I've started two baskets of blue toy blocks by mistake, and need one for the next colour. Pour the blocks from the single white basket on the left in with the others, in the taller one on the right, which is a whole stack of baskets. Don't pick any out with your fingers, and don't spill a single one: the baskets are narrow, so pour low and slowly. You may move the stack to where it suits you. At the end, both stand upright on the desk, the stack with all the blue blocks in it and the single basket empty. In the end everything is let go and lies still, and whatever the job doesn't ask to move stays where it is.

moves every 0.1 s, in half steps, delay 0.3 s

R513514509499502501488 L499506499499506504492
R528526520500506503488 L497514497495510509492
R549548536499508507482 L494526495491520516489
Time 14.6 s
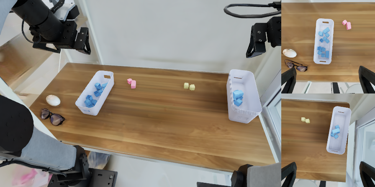C546 R578563339503589546600501490098 L442565361506589546599502484098

R563564543498510509488 L491534495488526522492
R566572549498510511483 L487550491483540533489
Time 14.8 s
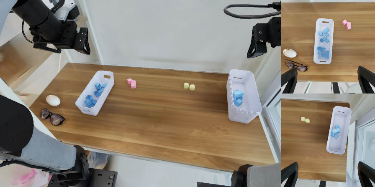C546 R578563339503589546600501490093 L442565361506589546599502483095

R563572549496510513488 L485560489480550544492
R560572546498510514482 L482566490477558549489
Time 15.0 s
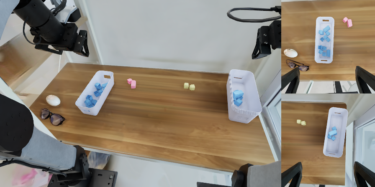C546 R582566341505588546599502487081 L442567361505590544598504481088

R560574546499510513487 L480566493477562552492
R552584541499508513484 L475564491476564554488
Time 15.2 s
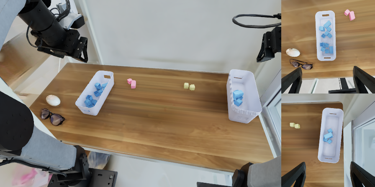C546 R590574346505589545598504482067 L441572359501592538595511470079

R544590537501508511489 L475564491476564554492
R528600528499506510495 L474564490476564554489
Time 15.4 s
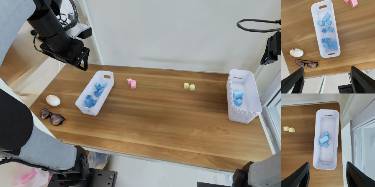C546 R596580351504590544597506478055 L440578358495595532587519456071

R518606522499506510500 L474564490475562555492
R505602512499504510500 L473562489475562555488
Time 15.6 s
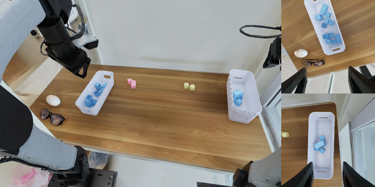C546 R601587354504590544597508475044 L439583358488595527576527441063

R497594506498504509500 L473558489475562555492
R494558500499504507500 L471556487475562555491
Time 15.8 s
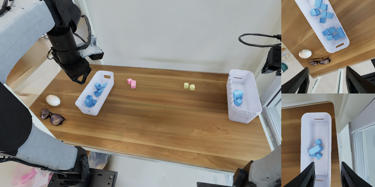C546 R604596357504590544596508474041 L438589357480595524562531428056

R494528500499504507500 L471554487475562555494
R497506503503504506500 L471552487475562555500
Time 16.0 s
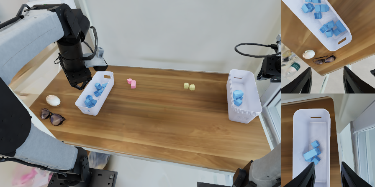C546 R604604358503590543596509474041 L437595356471593521546533417048

R499502507503504506500 L471550487475562555500
R497502506503504506500 L474538490477554549500
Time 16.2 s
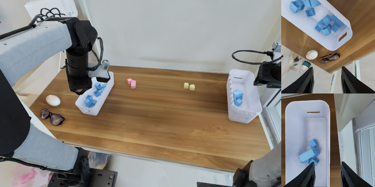C546 R604609358502591542596510474041 L436602356462590520528532409043

R497502506503504506500 L477526490481546542500
R499502504 L480514495486536533500
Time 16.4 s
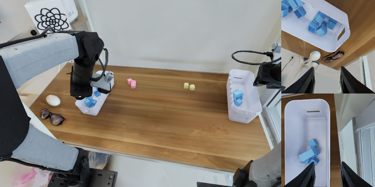C546 R604609358502591542596510474041 L434606355456587521514529405041

L486508495489528527500
L490498499494518519500
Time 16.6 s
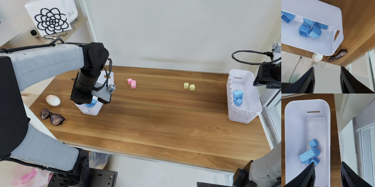C546 R604609358502590542596510473041 L433612354447582523493522403041

L494492500498512511500
L496490502500506506500
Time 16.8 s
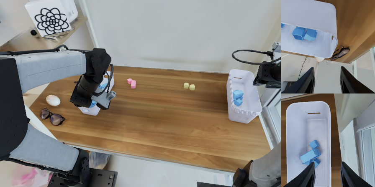C546 R604609358502590543596511473041 L432614354444579524485518403041

L497492500
L499492501
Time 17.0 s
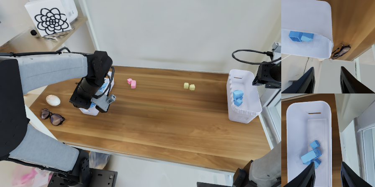C546 R603610358501590543595512472041 L431615353441577525478514403041

L499492501
L500494500
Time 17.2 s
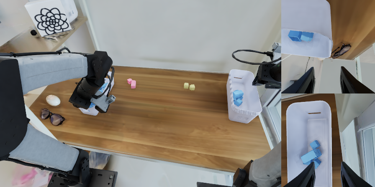C546 R604610358501590543595513472041 L431615353441577525477513404041

hold
hold
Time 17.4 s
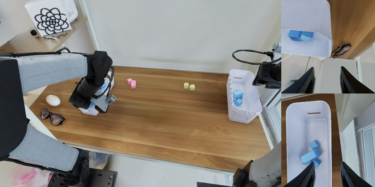C546 R604610358501590543595513472041 L431615353440576525476513404041

hold
hold
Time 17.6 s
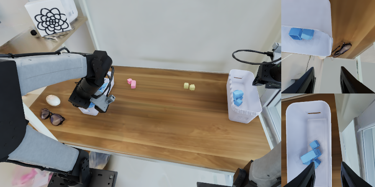C546 R604610358501590543595513472041 L431614353440576526476514404041

R501518499 L500518500
R504534498 L497536500500504500500
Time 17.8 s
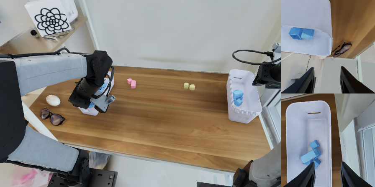C546 R604610358501590543595513472041 L431614353440576526476514404041

R501546496 L497550497
R500548494 L494554495496504502500
R498538496497498500488 L496548496493502502488
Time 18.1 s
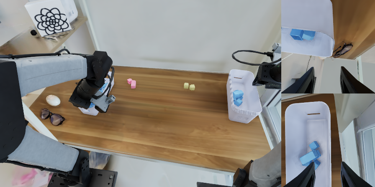C546 R604610359501590544595512472041 L431615354440576527476515404041

R497530497499498499488 L495542493490502502488
R497516500499498499466 L497528494493500502466
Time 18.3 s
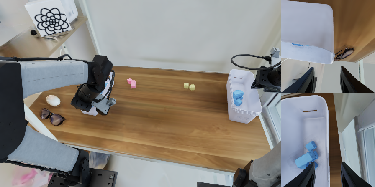C546 R604615358501590544595512471041 L431619354441575530474518405041

R496506499499498499471 L498516496494500500471
R497500500499498499492 L497510497494500500492
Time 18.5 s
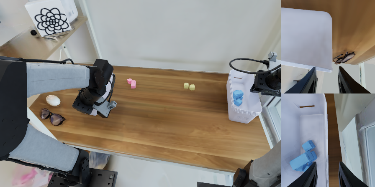C546 R604618358501590543595513471035 L431622354441575531473518405035

L497508497
L499510499
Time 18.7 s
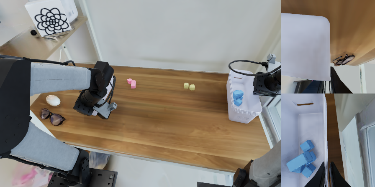C546 R604620358501590543595513471005 L431624354441575530472517405005

L499508499
R500484500 L500492497
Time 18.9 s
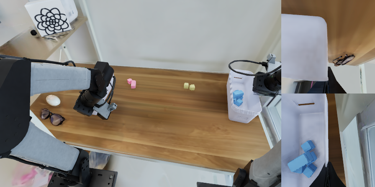C546 R604620358501590544595513472002 L431624354441575530472516405001

R501468499 L500476497
R504446501 L501456501
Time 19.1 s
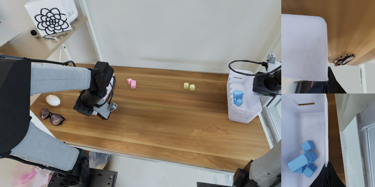C546 R604620358501590544595513472002 L431624354441575530472516405001

R506428505 L503438511
R509418514508498494500 L505430515508498497500
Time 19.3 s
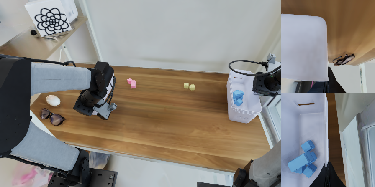C546 R604620358500590543595513472002 L431624353441575529472515405001

R511408521514498491500 L507426522514498494500
R513416528518498489500 L507440525517498493500
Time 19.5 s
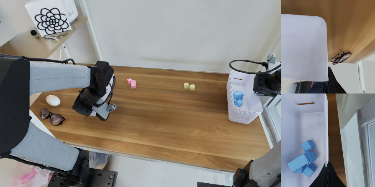C546 R603619356499592539595514471002 L430622352440575526472510405001

R511424529518498489500 L505456524517498493500
R510434525518498489500 L505468518512498495500
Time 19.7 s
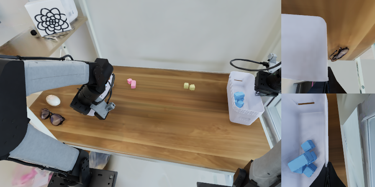C546 R603618354498593536594514470002 L430620351439576524471507404001

R510436525518498492500 L504470517511498497500
R510436525518498492500 L504470517512498495500
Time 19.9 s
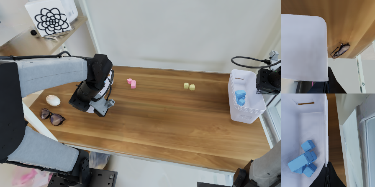C546 R603615355498593535594513470002 L430616352440576525472509405001

R507436525518498492500 L505470518512498495500
R505444521517498493500 L504476514511498497500
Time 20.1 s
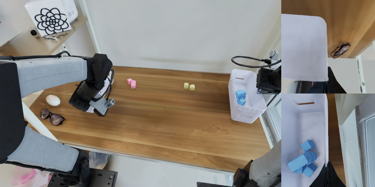C546 R603615355498594535594513470002 L430616352440576526472510405001

R502460513512498495500 L500486508506498497500
R499482507507498498500 L500494503
